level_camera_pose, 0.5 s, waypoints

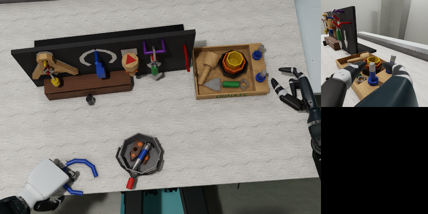R 325 1103 444, -80 1 60, 60 -3 80, 29, tips -6 68 200, 0 114 198, -12 80 139, -35 88 135, -57 99 133. L -261 1203 142, 23 97 -13, 50 0 87, 42, tips -17 75 181, -7 169 173, 5 111 123, 28 117 119, 51 127 115. Camera 1231, 0 95 30, 100 0 0
R581776361420501560560497580029t500500500i500500500m500500500r500500500l500500500 L435801286523597487550500587042t500500500i500500500m500500500r500500500l500500500

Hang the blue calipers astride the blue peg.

R581776361420501560560497580034t500501500 L435803285523597487550500587000t502517506i500488499
